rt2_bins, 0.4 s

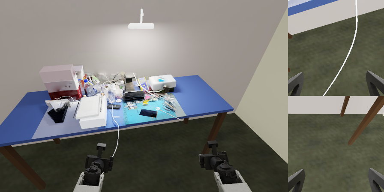R 603 -288 50, 79 -10 -60, 2 -98 18, 89. L 588 307 34, 77 12 -63, 1 -98 -18, 89. Base. Camera 155 60 777, 81 2 -59, 2 -100 -1

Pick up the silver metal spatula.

0 124 130 126 128 136 132 2 127 125 129 126 130 126 116 128 128 128
